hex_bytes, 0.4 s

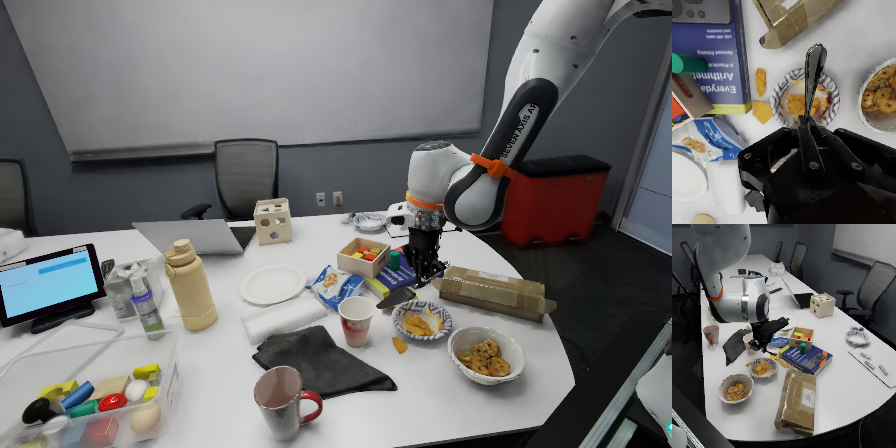R 177 490 681, -2 100 6, 47 6 -88, 7. Camera 630, -3 42 91, 100 7 0

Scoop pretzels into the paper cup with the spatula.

A4867180C83E90577AFF3
